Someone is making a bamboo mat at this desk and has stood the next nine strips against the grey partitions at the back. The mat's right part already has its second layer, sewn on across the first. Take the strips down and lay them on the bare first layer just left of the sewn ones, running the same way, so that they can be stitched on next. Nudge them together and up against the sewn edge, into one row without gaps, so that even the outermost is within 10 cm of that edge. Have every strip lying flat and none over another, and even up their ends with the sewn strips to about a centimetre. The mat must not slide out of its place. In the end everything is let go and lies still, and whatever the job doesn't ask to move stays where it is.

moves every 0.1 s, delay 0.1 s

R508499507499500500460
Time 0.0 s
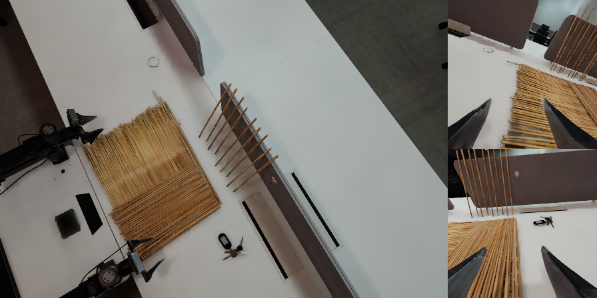C576 R433795220584521550550508414089 L357798351584525548554468422088

R516498515499500501460
R525490522500500499460
R530482525502500496470
R531481526502501495482
R531483526502501496493
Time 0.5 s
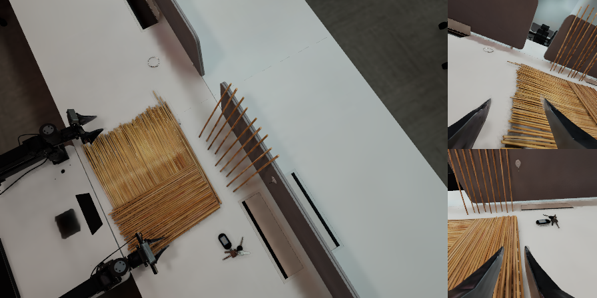C576 R442796229582529549550506414028 L357798351584525548554468422088

R531485526501501497500
R530487525
R529490525500500499500
R529491525
R529492525499500500500
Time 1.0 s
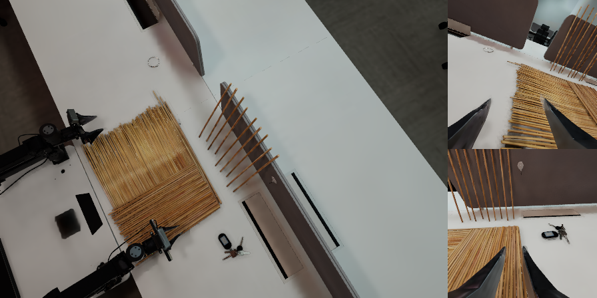C576 R456793241582529549550504413027 L357798351584525548554468422088

R529494525
R529495525499500500500
R528497524498500501500
R529496525
R529498525498500501500
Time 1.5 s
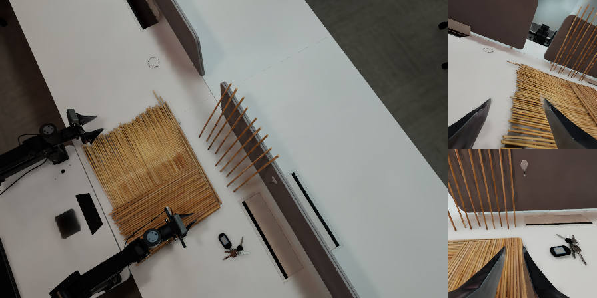C576 R471792254582531548550504413027 L357798351584525548554468422088

R528499524
R528499523498500501500
R529500523497500501500
R528500523
R528502523497500501500
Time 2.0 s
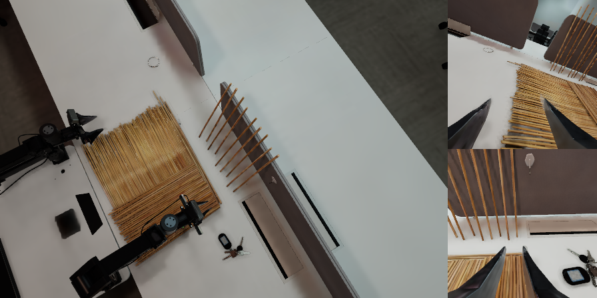C576 R486793266581534547550502413027 L357798351584525548554468422088

R529502523
R527502521498500501500
R517501513
R514502510498500501500
R515502509
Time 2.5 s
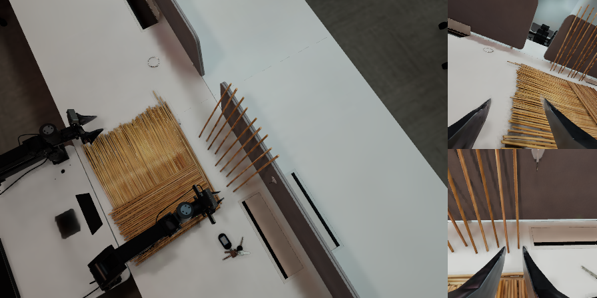C576 R496795274580537546550501413027 L357798351584525548554468422088

R515502509
R511501507
R509499506
R508499505
R507499505499499500500
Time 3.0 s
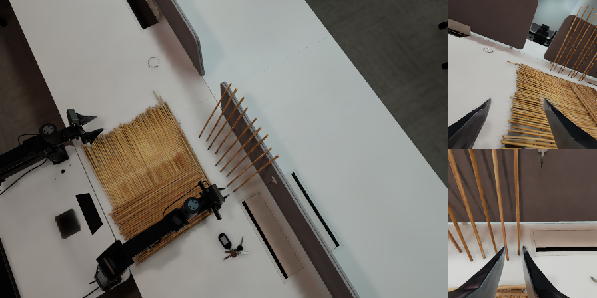C576 R500797277580538546550500413027 L357798351584525548554468422088

R507499505
R507498505
R506499505
R503498503
R501497502
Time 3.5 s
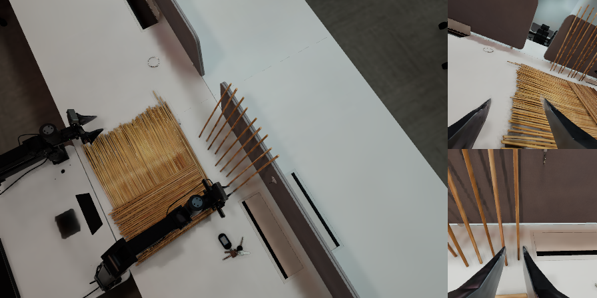C576 R503798279580539545549500413027 L357798351584525548554468422088

R500496501
R500496501
R500496501
R500495501
R500496501
R500497501
R500497501
R500497500
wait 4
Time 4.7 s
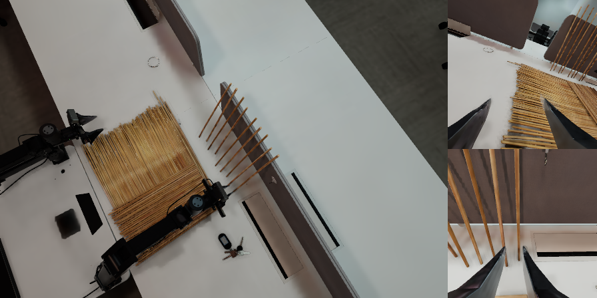C576 R503797279580538546550499413027 L357798351584525548554468422088

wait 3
R511505505
R523509509
R526515511
R523519509
R517514508
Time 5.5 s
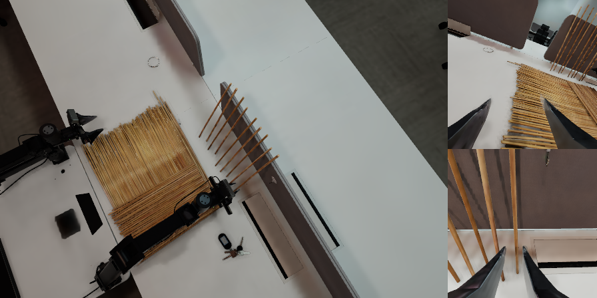C576 R512799282581537546550500413027 L357798351584525548554468422088

R513511507
R507509505
R504508503
R502507501
R502506501
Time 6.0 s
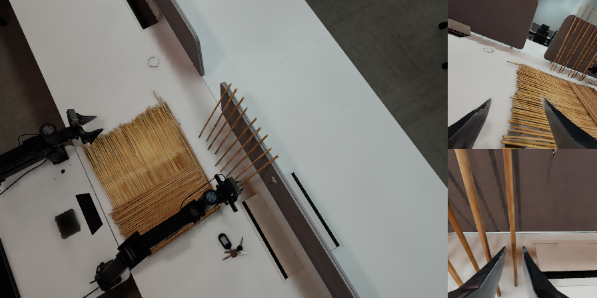C576 R516801285580538546550500413027 L357798351584525548554468422088

R501506501499500501473
R500506501499500501473
R500506500499500501486
R500506500499500501495
R500505500499500501495
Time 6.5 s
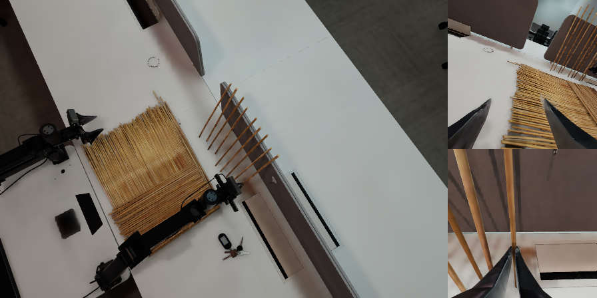C576 R516801285580538546550499413006 L357798351584525548554468422088

R500505500499500501495
R498501498
R496497497
R488489494 L509499498501500501460
R482482491 L518497496501501501460
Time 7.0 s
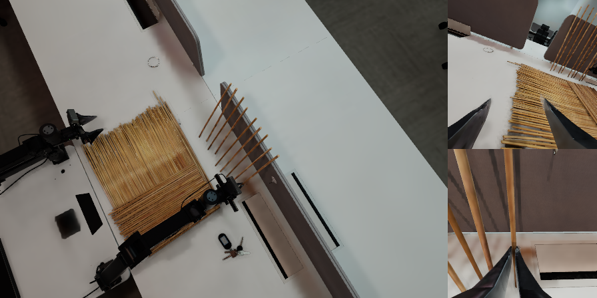C576 R515801284580539546550499413006 L358799351584527547554469422074

R474479489499500502495 L526492497502499500460
R467478490499500503495 L529486498503498498472
R464480490498500504495 L532481499504498497484
R477486494 L522480502504498495494
R476491494498501505495 L522483501503498496500
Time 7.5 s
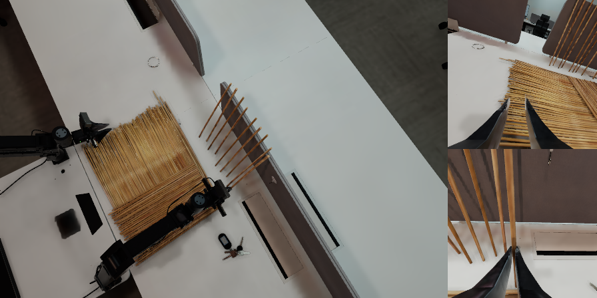C576 R501794279577546545552498414006 L370799348584530546554473420027

R469495492496502508495 L526486498503499498500
R461492492495501510495 L532485497503500499500
R474492495497501506495 L522486499502499498500
R474497495497501507495 L522487499502499498500
R468500494496502508495 L527490498
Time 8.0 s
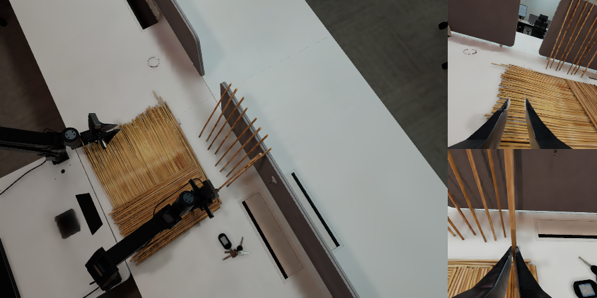C576 R488794276570558541552498414006 L381797346583531546554477419027

R460498494495501510495 L532488497502499499500
R474496496497501506495 L522488499
R474499495497502507495 L522490500502499499500
R469501496496502508495 L527491498502499500500
R460501497495501509495 L532489497503500500500
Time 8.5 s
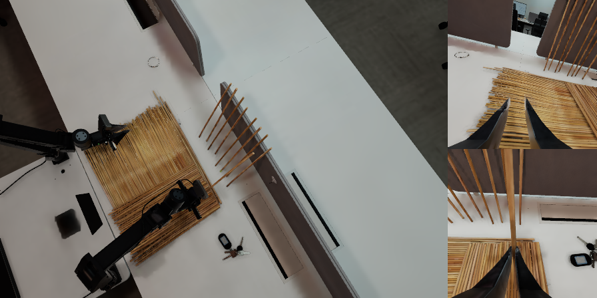C576 R471794275561571536552498415006 L394795344583532546553480418027

R473500497497501506495 L521490499
R474501495496502507495 L521492499502499500500
R469502496496502508495 L527492498502499500500
R461502497495501509495 L532492497503500501500
R474499498497501506495 L521494499
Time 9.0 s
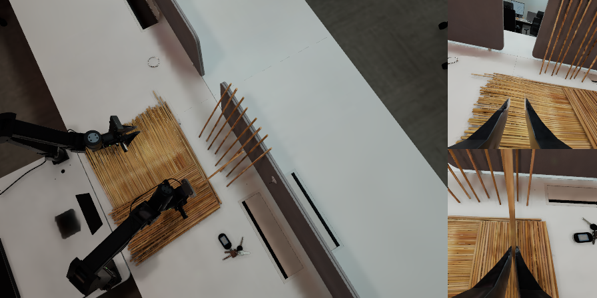C576 R456796274550581531554499416006 L406794342583533545553483417027

R474502497496502506495 L521494499502500501500
R469502498496502507495 L526494499502499502500
R461502499495502508495 L531494497503500502500
R475500498497502505495 L520495499
R475501498497502506495 L520496500502500501500
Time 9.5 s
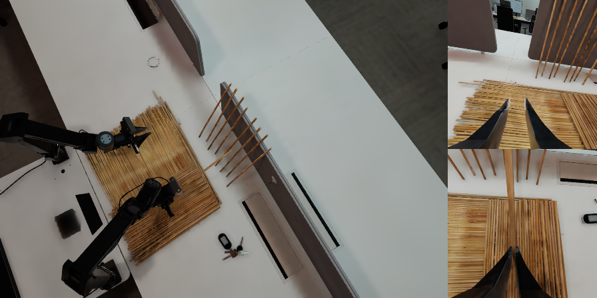C576 R442799274541588524553498415006 L417793341582534545552486416027

R470502499496502507495 L526494499502499502500
R461504500495501509495 L532494498503500502500
R474503499497501506495 L521496499
R475505499497502506495 L520497500502500502500
R469506500496502507495 L526495500
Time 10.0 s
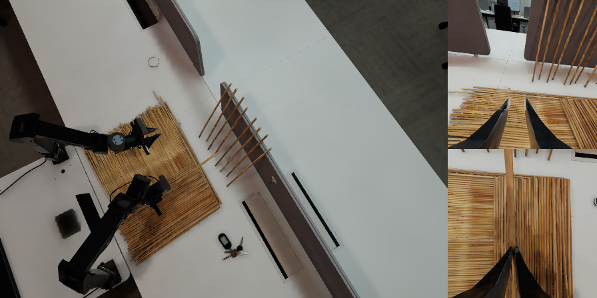C576 R431800274533593519553498415006 L427793340582536545552489415027

R460509501494501509495 L532494499502500502500
R473506499496501507495 L521496500
R474507499496502507495 L520497500503500502500
R469508500496502508495 L526497501503500501500
R461511500495501510495 L531496501503500502500
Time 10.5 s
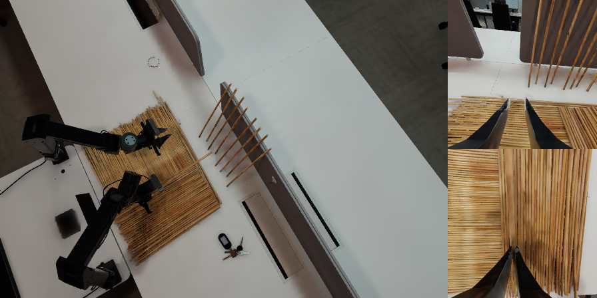C576 R414805275520597511554498416006 L441793340581538545551493414027

R474507499496501507495 L520496501
R475507499496501506495 L520497502502500501500
R470510499495501507495 L526498504502500502500
R463512500495501509495 L530499504503500502500
R474509499496502506495 L521498503
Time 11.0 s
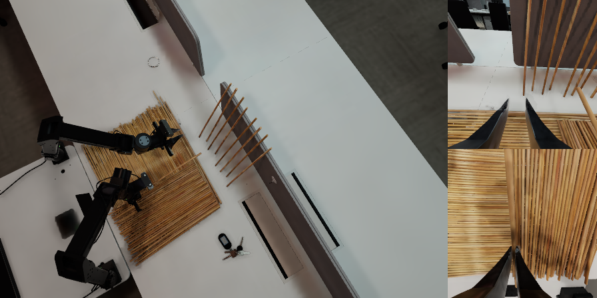C576 R400810275509600504554499416006 L453794340580539545550497413027

R481508498497502505495 L516499505
R484509497497501504495 L515498506501500501500
R483510496497501504495 L515498506
R485509496497501504495 L512498505501501501500
R489507497498501503495 L510498504
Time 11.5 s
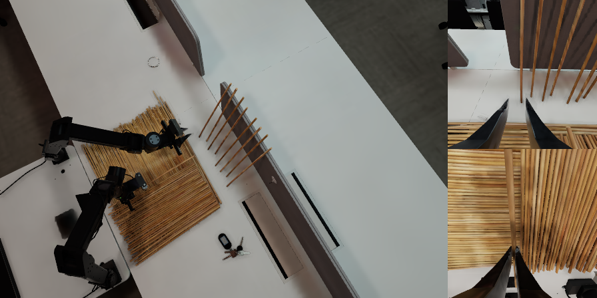C576 R393813274503600500553499415006 L459796342580541545549499413027

R491506497 L509497503
R492505497498501502495 L508496503
R492505498 L507496503502500500500
R492505498498501502495 L507496503
R492504498 L507496504
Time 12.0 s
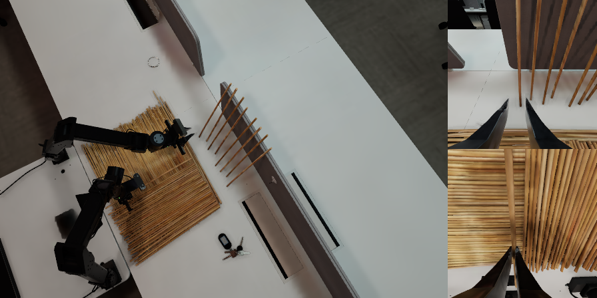C576 R390815274500600499553499415006 L462797342580541544549500413027

R495503497 L505495503
R497501497 L503494503
R499500498 L502493502
R499500498 L501494502
R499500498 L501494501
R499500498 L502494501
R499500498 L501494501
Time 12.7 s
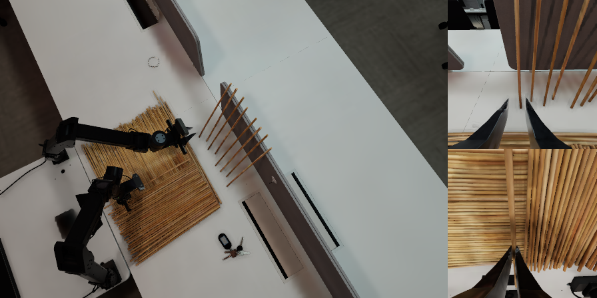C576 R389816274500600498553499415006 L463797343580541545549501413027

L500496501
L500498501
L500498501
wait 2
R503505501 L511503507
R506511503 L523508512
R508515504500499501495 L526514515
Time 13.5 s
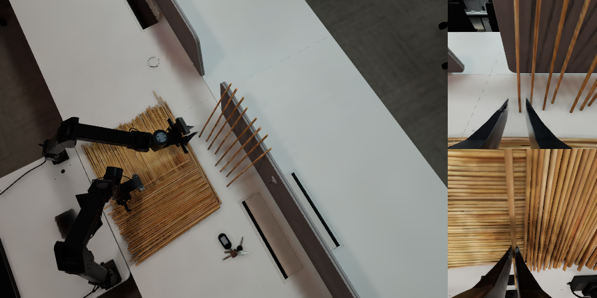C576 R389818273500600498552498415006 L467795345580538546550500413027

R507516504 L524518512499501501500
R504512503 L518513508
R502509502 L514509505
R501506501 L509507501
R501504501 L506506500
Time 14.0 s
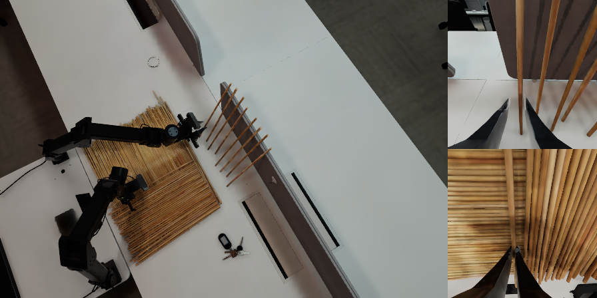C576 R391822274499600497552498415006 L475801351580539546550500414027

R501503501 L503505499
R501503501 L502504499
R500503501500500500514 L501503499499501501474
R500502501500500500507 L501503498499501501474
L501504498500501501487
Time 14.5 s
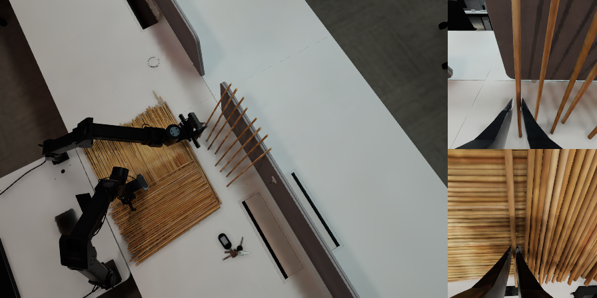C576 R391823274499600498552499415014 L475801351580540546550500413006

L501504498500501500495
L501504499500501500495
L500503499499501500495
L500503499
R500494500 L498499498
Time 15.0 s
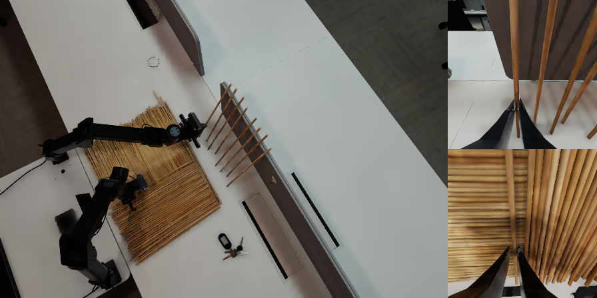C576 R391823274499600497552499415013 L476801351580539545549500413006

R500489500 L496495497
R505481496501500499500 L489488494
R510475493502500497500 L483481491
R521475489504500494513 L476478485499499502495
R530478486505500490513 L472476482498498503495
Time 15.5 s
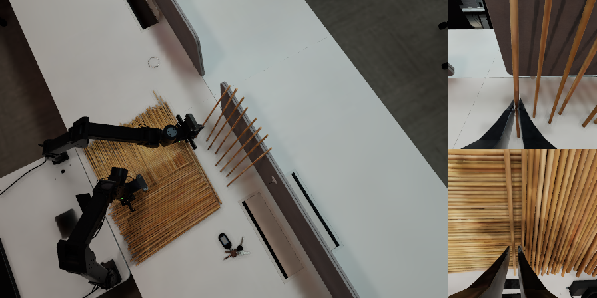C576 R394816273501600500552500415018 L470798347579542544548501412006

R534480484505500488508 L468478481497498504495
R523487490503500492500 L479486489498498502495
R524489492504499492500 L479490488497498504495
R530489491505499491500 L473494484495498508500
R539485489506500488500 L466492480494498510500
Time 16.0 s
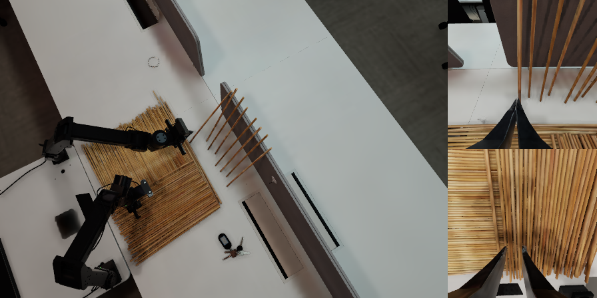C576 R406810267513599507552499415025 L459794339575552542548501413000

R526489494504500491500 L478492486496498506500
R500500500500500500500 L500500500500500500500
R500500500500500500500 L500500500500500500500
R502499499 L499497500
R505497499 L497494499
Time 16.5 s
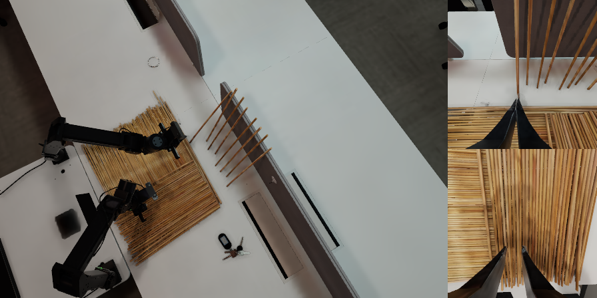C576 R412808265518598509552499414025 L454794335572557539548500412000

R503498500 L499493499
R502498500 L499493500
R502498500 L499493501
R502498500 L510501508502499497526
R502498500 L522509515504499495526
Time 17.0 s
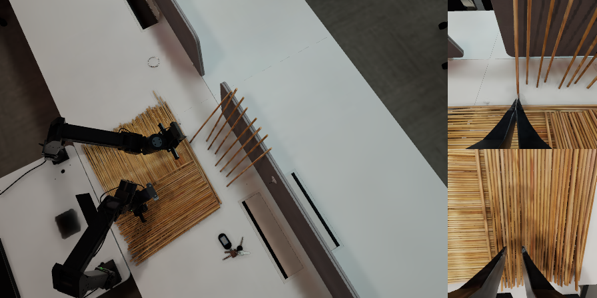C576 R412808265519598510552499414025 L455793335573557539548500412007

L521510513504500496519
L519512515504499497500
L522508515504500495500
L521509512503500496500
L517509509
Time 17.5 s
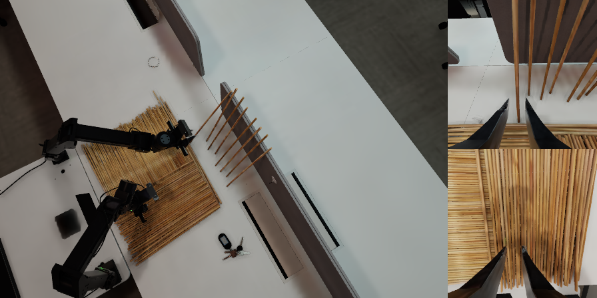C576 R413807265519598510552499414025 L464801341575551542548502412026

L511503506
L507501504
L504501503
L503501502
L502501501500500500474
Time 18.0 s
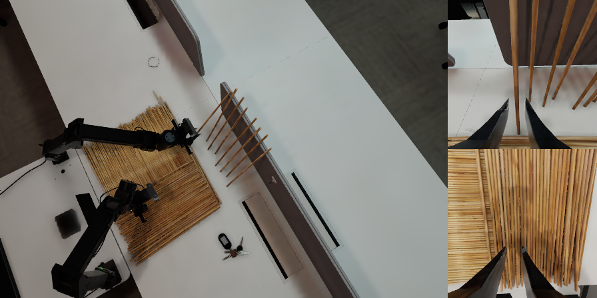C576 R413807265519598510552499414025 L467801343575550543548502413026

L502500501500500500474
L501501501500500500487
L501502501500500500495
L501501500500500500495
L501501500500500500495
L498497499
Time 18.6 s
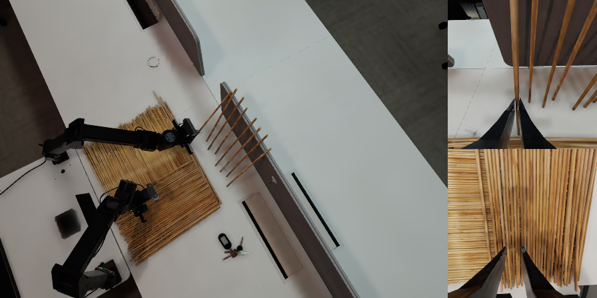C576 R413807265519598510552499414025 L468801343575550543548502412006

L496493498
R509498496501500498500 L489486495
R518496493503500495500 L483479492
R527494492504500492500 L476478485499500502495
R531493493505500491500 L471481481498499504495
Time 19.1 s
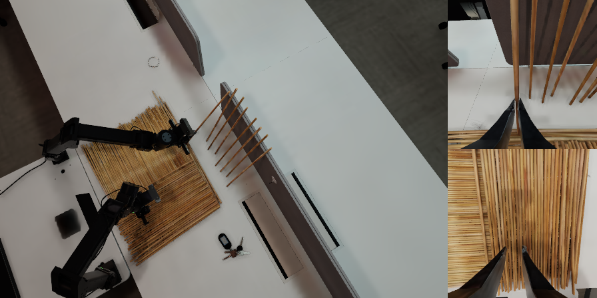C576 R418806263524596513551499414025 L462796340575551542547502412006

R532492493505499491500 L467485480497499505495
R521495496503499494500 L477490488498498503495
R521495499503499494500 L478494487496498505495
R525494500504499493500 L472497484495498509495
R533491499505500491500 L465496479494498512495
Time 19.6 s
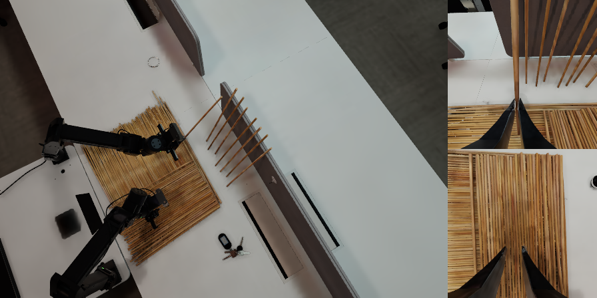C576 R430803261534592519551499414025 L451793332569561539548502412006

R522494500504500494500 L476497485496498507495
R521495502504499494500 L476500485496498508495
R525494504504499493500 L472501482495498509495
R532491505505499491500 L466501478493498511495
R522494504504499494500 L477499483495499507495
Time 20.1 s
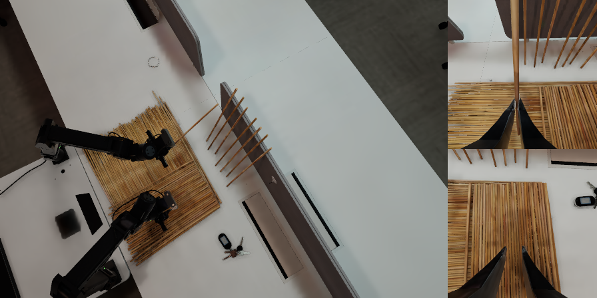C576 R443800261545586524550498414025 L439792322560573534548501412006

R522494507504499494500 L476502484495498508495
R527493509504499493500 L473503481495498509495
R533491510506500491500 L467502476494498511495
R522493508505500494500 L478500483495499507495
R522493510504499494500 L477502484495498507495
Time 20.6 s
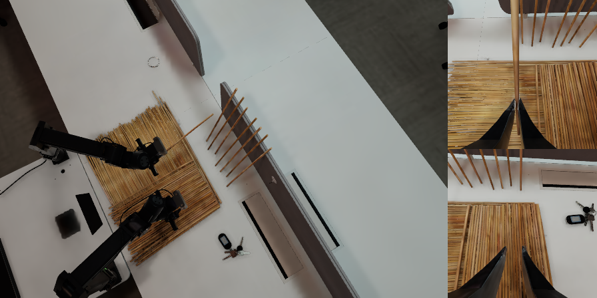C576 R455797263554579529550498413025 L427794312548583528549501413006

R526493512505499493500 L474504481494498508495
R533492513506499491500 L468505476494498511495
R521494511505499494500 L477504483496499508495
R521494513505498494500 L477505484496499508495
R525494515505498493500 L474506480495498509495
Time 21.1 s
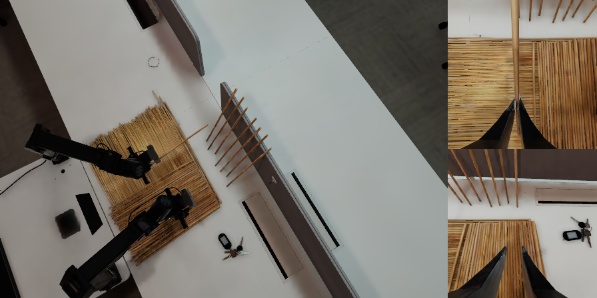C576 R465795267561572533550498413025 L419797304538590522550500413006

R532493517506499491500 L468508476494498511495
R521493512505499493500 L476505483496499508495
R521494513506499493500 L477507485496499508495
R525494516506499492500 L473509481495498509495
R531495519506499491500 L468512477494498511495
